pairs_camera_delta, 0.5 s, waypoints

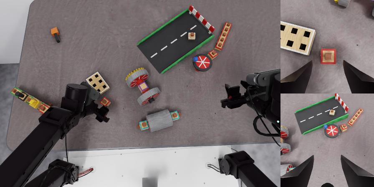R 284 -24 536, -15 -42 89, 98 -20 7, 49. L -162 41 728, 30 -12 95, 79 58 -18, 56. Camera 765, 0 -30 -95

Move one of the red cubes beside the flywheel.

R: position x=+0 y=+0 z=+0 grip=-1 | L: position x=+10 y=-1 z=+39 rotation rx=+0.0 ry=+0.8 rz=+0.3 grip=+1
